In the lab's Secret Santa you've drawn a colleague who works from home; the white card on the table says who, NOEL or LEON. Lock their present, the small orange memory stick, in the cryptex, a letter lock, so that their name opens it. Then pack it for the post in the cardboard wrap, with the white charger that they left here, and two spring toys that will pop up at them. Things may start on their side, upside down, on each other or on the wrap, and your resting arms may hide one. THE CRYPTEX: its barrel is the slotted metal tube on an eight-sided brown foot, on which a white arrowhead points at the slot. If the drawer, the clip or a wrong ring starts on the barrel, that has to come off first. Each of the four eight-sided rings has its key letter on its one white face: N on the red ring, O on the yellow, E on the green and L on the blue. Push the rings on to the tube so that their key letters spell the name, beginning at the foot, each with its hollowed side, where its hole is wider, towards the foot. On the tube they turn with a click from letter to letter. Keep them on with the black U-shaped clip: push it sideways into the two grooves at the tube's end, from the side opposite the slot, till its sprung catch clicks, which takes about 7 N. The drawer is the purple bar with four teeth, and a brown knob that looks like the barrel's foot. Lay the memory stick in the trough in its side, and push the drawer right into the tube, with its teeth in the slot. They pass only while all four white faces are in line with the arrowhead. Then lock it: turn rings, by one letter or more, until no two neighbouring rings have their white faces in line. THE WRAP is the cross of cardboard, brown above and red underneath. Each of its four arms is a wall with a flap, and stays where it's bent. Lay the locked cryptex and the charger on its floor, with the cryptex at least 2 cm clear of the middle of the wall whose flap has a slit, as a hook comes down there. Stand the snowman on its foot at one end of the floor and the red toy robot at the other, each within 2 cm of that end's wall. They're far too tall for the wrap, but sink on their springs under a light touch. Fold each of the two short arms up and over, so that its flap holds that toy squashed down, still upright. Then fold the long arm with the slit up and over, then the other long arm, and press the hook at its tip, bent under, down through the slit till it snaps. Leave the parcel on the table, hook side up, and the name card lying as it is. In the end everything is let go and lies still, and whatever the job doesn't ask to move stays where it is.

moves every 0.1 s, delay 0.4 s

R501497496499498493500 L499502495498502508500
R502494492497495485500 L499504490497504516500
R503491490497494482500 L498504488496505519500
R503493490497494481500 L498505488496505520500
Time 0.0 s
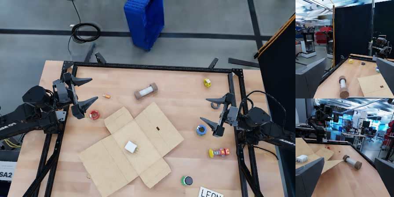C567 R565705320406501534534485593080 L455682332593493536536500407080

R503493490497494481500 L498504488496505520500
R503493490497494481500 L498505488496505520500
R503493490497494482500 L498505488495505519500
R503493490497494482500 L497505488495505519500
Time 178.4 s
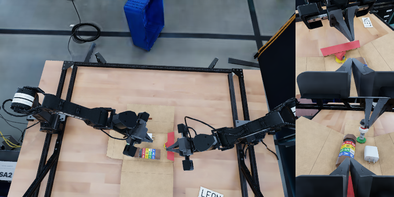C567 R524727280413549491489500599000 L509721287578556473467501406000

R465497509501494498500 L465501495500497502500
R465497509501495499500 L465501495500497502500
R465498509501495499500 L465500496
R465497510501495499500 L465501496500498501500
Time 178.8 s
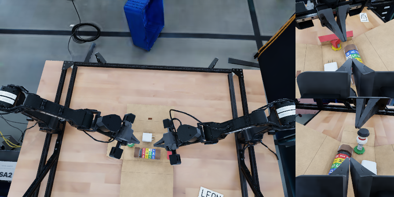C567 R511726285415551485483500599000 L495721286578558476470500405000

R466498509500495498500 L466501495500497502500
R480499506500497499500 L465501495500497502500
R493500502 L463501496500498502500
L465501496500498501500
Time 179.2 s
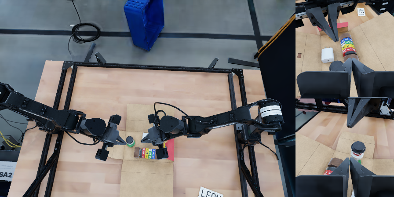C567 R496725289418553480476500597000 L481721284578559479473500404000

L466507496500497502500
L467513496500497502500
L478510497
L490519498500498501500
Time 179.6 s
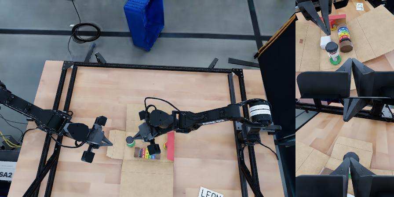C567 R491725291419554478474500596000 L467721283577561482476500403000

L496527499500497501500
L496530499
L498524499500498501500
L500520499
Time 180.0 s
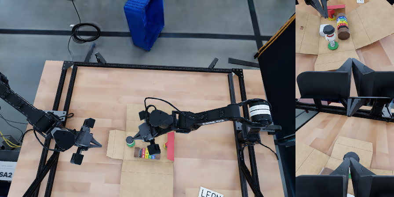C567 R491725291419554478474500596000 L458726282577562484479501402000

L501516500500499501500
L500513500
L500510499
L500508500500499501500
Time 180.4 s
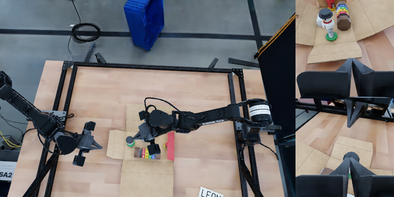C567 R491725291419554478474500596000 L456736282576564487482501402000

L500507500
L500506499
L501505499
L500505500
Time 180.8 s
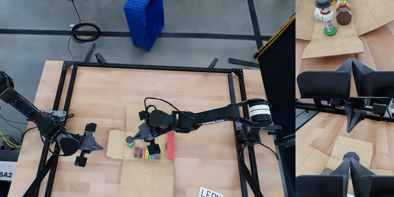C567 R491725291419554478474500596000 L456741282575565488483501401000

L500504500
L500504500
L500502500
hold
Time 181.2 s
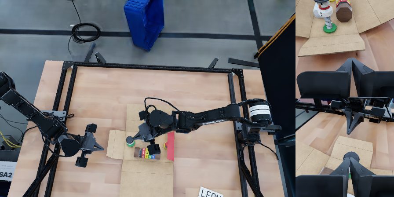C567 R491725291419554478474500596000 L456743282575565488484500401000

hold
hold
hold
R494507499 L509505499
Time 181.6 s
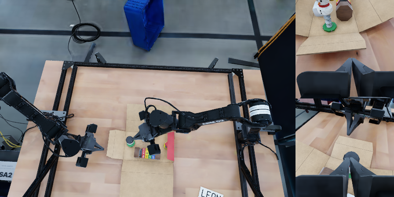C567 R491725291419554478474500596000 L456744282575565488484501401000

R487513499 L517509498
R490525499 L519502498500500498500
R496532500 L516492498500500496500
R500530500 L514485500500500494500
R501524500 L514481500499500493500
R502518500 L515480500499500493500
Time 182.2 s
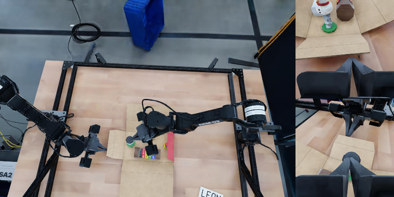C567 R488730290419554477473500596000 L461746281576564488484500401000

R502515500 L517480500499500493500
R503512500 L519484500500500493500
R503509500 L521486499499500493500
R503509500 L522488499499500494500
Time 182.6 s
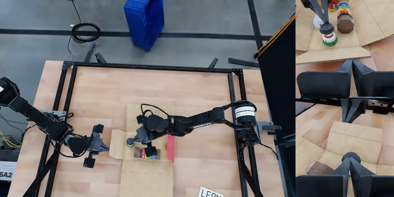C567 R488739290418552477473500596000 L467740281580558488485501401000

R503509500 L521490499499500494500
R503508500 L517494499500500496500
R503508500 L513497500
R503508500 L511500499
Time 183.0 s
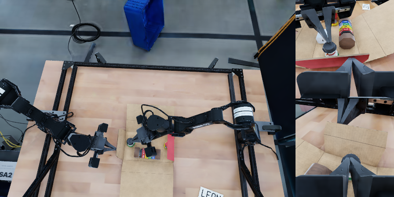C567 R488739290416550477473499596000 L475734281585550487485501401000

R503509500 L511501500
R503508500 L511502500
R503508500 L510504500
R503509500 L509506500
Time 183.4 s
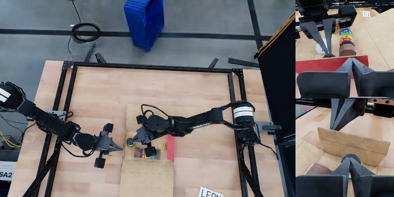C567 R488739290416550477473499596000 L481733281587548487485501401000

R503509500 L508507499
R503504500 L504507500
R504500500 L502505500
R503497500 L500506500
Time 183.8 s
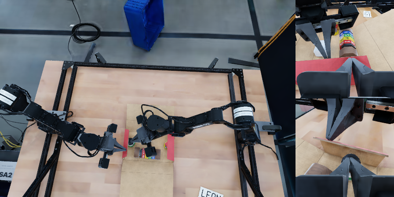C567 R488739290416550477473499596000 L484734280587547487485501401000

R503497500 L500506500
R505493500 L500506500
R506488500 L500506500
R509482500 L500504500
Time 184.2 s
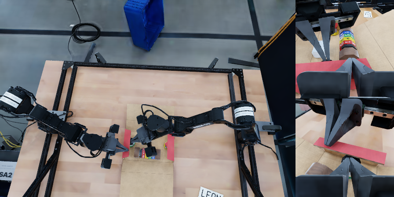C567 R489739290418552477473500596000 L486736280588547487485500401000

R511480500 L499503500
R508487500 L499502500
R507488500 L495502500
R507488499 L492501500
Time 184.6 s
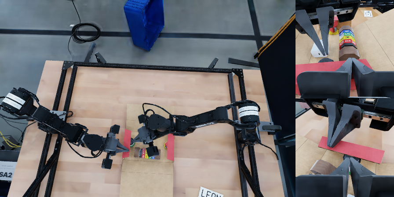C567 R491735290419554477473500596000 L486737280588546487485500401000

R507489499 L491500501
R506491500 L493499500
R503494501 L496500500
R501498501 L498502500
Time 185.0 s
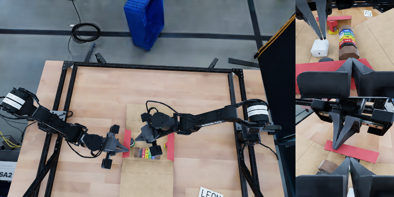C567 R494730290419554477473500596000 L485737280587547487485501401000

L498504500
L498505500
L499506500
L499508500
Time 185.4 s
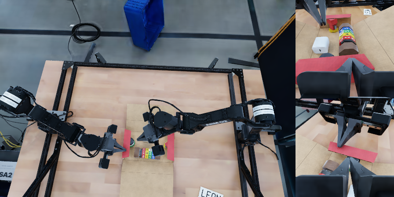C567 R496727290419554477473500596000 L483737280587547487485501401000

L498508500
L498508500
L498506501
L498505501
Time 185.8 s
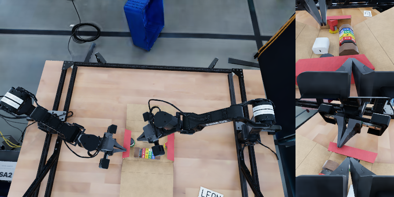C567 R496727290419554477473500596000 L484737280588545487485501401000

L498505501
L497505501
L497505500
L498504500
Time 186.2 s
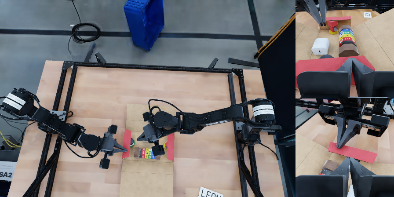C567 R496727290419554477473500596000 L484737280589544487485500401000

L498505500
L497505501
L497505501
L498505501
L498505500
L498505501
L498505501
R511501510500501500500 L497505501
R521500521500503500500 L498505501
R528503526500505499500 L497506501
R518502517500503500500 L497505500
R518501516500503500500 L497505500
R522500521500504501500 L497505501
R527502526500505500500 L498505501
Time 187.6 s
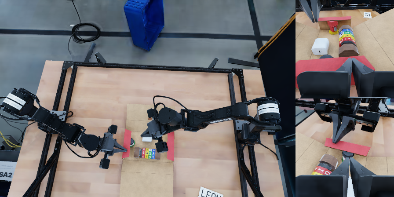C567 R503727297418554481478500597000 L484737280589544487485500401000

R518502517500503500500 L497506501
R518501516500503500500 L497505501
R523502521500504500500 L497506501
R527502526500505500500 L498505500
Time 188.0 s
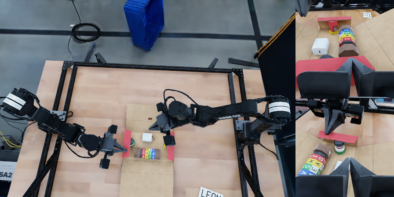C567 R511727305417553486483500599000 L484737280589544487485500401000

R518501516 L498505500
R518501516500503500500 L498505501
R522501521500504500500 L497506501
R527502526500505500500 L497506501
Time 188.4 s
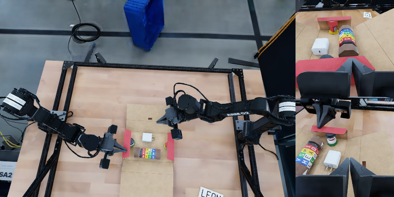C567 R520727313416553490489500599000 L484737280589544487485500401000

R518502516 L497505500
R518502516500503500500 L497505500
R522502520500504500500 L497505501
R527503526500505501500 L498505501
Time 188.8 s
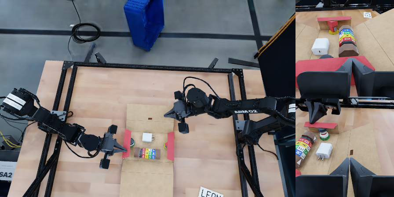C567 R529727320415553495495500600000 L484737280589544487485500401000

R517502516 L497506501
R513512512500503500500 L497505500
R514522513500505500500 L497505500
R513520512500505500500 L498505501
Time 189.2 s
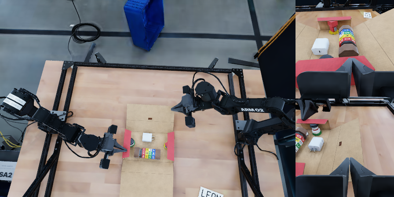C567 R537728328415552500500501600000 L484737280589544487485500401000

R506524505500504500500 L498505501
R501532501500504500500 L497506501
R500538500500505500500 L497506501
R500523500499504501500 L497505501
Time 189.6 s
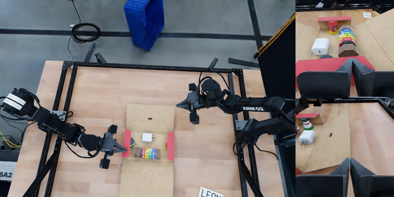C567 R543734333414551506507500600000 L484737280589544487485500401000

R485512499 L498505501
R471508500 L497505500
R475506499 L497505501
R487487494500499500500 L498505501
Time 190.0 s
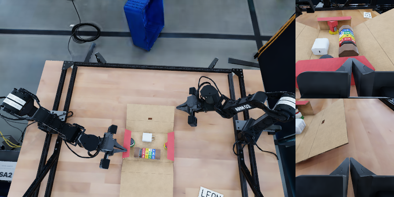C567 R543745334414551510512500599000 L484737280589544487485500401000

R492471487500496500500 L497506501
R495461481500493500500 L497505501
R498459476500492500500 L497505500
R499462468500490500500 L498505500
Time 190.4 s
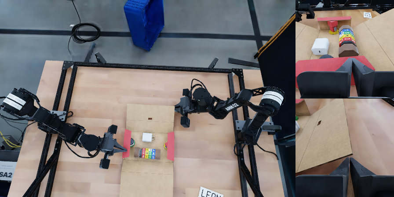C567 R535745333414550510512500599000 L484737280589544487485500401000

R499466464500489500500 L497506501
R500476462500489500500 L497505501
R499484463500489501500 L497505501
R500491469500491501500 L498505501
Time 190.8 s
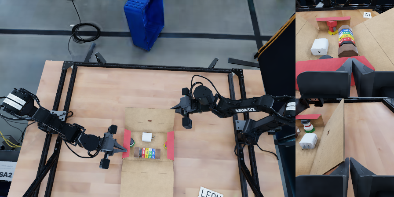C567 R533729323414552500500501600000 L484737280589544487485500401000

R500495469500491500500 L497506501
R499498464500490500500 L497505501
R499500467500491500500 L497506500
R500509470500492500500 L498505500
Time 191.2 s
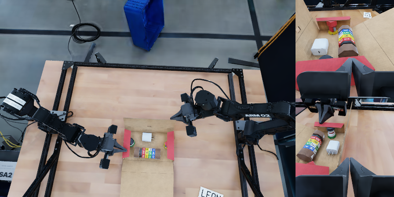C567 R533723309415551488486500599000 L484737280589544487485500401000

R500515472500493500500 L497505501
R500517474500493499500 L498505501
R500511486500496499500 L498506501
R501512493 L497505501
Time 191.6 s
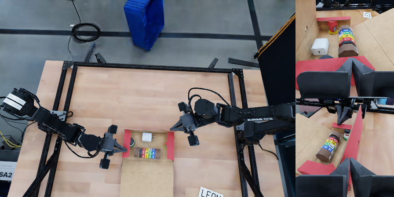C567 R532723298416551479476500597000 L484737280589544487485500401000

R501515495 L497504501
R501517496 L497505501
R501514498 L498505500
R501512498499499499500 L498505500
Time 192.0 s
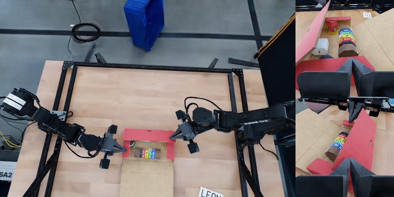C567 R531728292418551474470499595000 L484737280589544487485500401000

R501510497 L498505501
R502509497 L498505501
R502508498 L498505501
R501508499 L497505501
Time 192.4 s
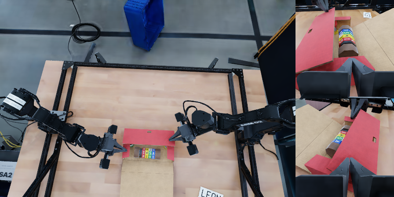C567 R531732291418550474469499595000 L484737280589544487485500401000

R501508498 L497505500
R501507499 L497505500
R501505499 L497506501
R501503499 L497506501
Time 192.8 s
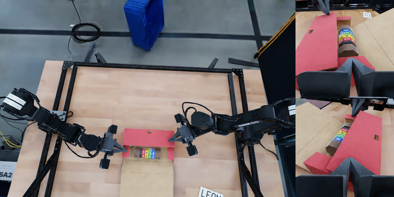C567 R531734290418550473469500595000 L484737280589544487485500401000

R502502499 L497505501
R502503500 L498504501
R501503499 L498506501
R501502500 L497505501
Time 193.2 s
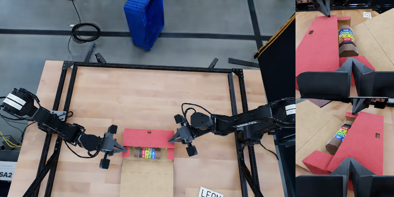C567 R531736290418550473469500595000 L484737280589544487485500401000

L497505501
L497505501
L498505500
L498505500
L498505501
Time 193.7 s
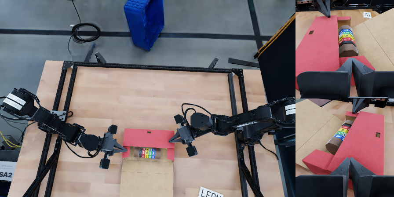C567 R532736290418551473469500595000 L484737280589544487485500401000

L498505501
L497506501
L497505501
L497505501
L498505500
L498505501
L497505501
L497505501
L497506501
L498505500
R501496513 L497490496501501502500
R502492526501500500500 L496476492
R501491526 L497476492500501501500
R500496517 L498484481499503499500
R500500512 L496495470499504499500
R500503511 L494499462499505499500
R499502507 L497499477499503499500
R499502503 L497498477500503499500
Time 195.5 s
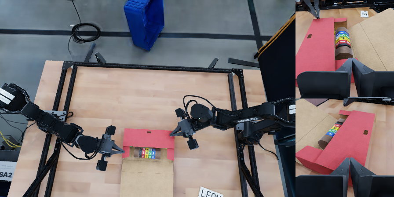C567 R533735298419552473469501595000 L482732276587548485482501402000

R498501501 L496499470500504498500
R499502500 L495498462499506498500
L497499477499503499500
R499501500 L497498477499503499500
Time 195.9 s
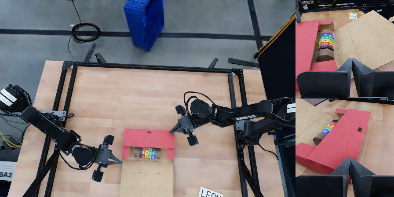C567 R533736301419552473469501595000 L480732265586547480477501403000

R499503500 L496500470500504499500
R499505501 L494499462500505499500
R500504501 L497499476
R501506500 L497500476499503499500
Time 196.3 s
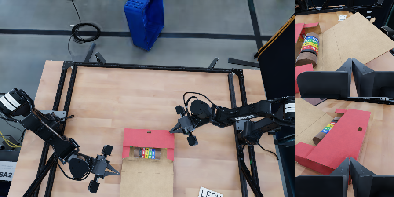C567 R533737301418551473469501595000 L478732254586545475472501404000

R501509500 L496502470499505499500
R501510500 L495501466499506499500
R501507500 L497513475499505498500
R501505500 L499527483499505498500
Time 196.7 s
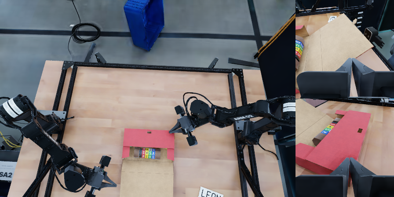C567 R532737301417549472468500595000 L476732242585544471466502406000

R501504500 L499526489500505499500
R502504500 L515512495500503499500
R502505501 L530505499
R501504501 L526501500
